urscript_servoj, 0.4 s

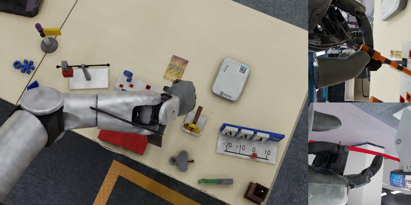R joints 24 -21 -3 -118 75 -2 9, 316 -347 164, 40 -8 -91, 90 24 37, 60, tips -69 126 35, -20 212 74, -19 121 31, -40 123 35, -59 115 34. L joints -58 9 -77 -73 -72 -52 -3, 457 112 107, 39 62 -68, -56 75 35, 8, tips 45 -121 79, 40 -140 115, 16 -111 61, -1 -116 67, -23 -112 66. Camera 140 -5 1228, 25 13 -96, 47 -88 0
servoj([0.4156, -0.3675, -0.0508, -2.0612, 1.3130, -0.0412, 0.1530]) # right
rq_move(0) # right
set_thumb([-0.069, 0.126, 0.035]) # right
set_index([-0.020, 0.212, 0.074]) # right
set_middle([-0.019, 0.121, 0.031]) # right
set_ring([-0.040, 0.123, 0.035]) # right
set_little([-0.059, 0.115, 0.034]) # right
servoj([-1.0068, 0.1647, -1.3454, -1.2813, -1.2561, -0.9067, -0.0518]) # left
rq_move(231) # left
set_thumb([0.045, -0.121, 0.079]) # left
set_index([0.040, -0.140, 0.115]) # left
set_middle([0.016, -0.111, 0.061]) # left
set_ring([-0.001, -0.116, 0.067]) # left
set_little([-0.023, -0.112, 0.066]) # left

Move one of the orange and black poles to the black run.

servoj([-0.9912, 0.1715, -1.3518, -1.2613, -1.2620, -0.8751, -0.0477]) # left
rq_move(255) # left
set_thumb([0.045, -0.121, 0.080]) # left
